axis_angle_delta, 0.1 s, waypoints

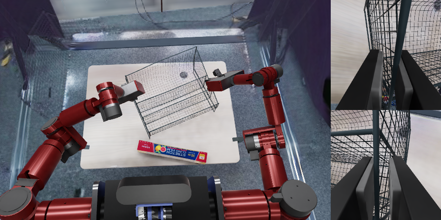R 550 -250 229, 38 52 -77, 49 -81 -31, 10. L 478 102 250, 27 -23 -93, 26 -92 30, 9. Camera 6 -28 1291, 36 -1 -93, -4 -100 -1

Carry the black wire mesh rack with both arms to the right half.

right position: 0.4 -4.0 0.1; rotation: 0.15 -0.90 -0.42 0.3; gripper: 0.0
left position: 0.5 -4.0 0.2; rotation: -0.53 0.01 -0.85 0.9; gripper: 0.0
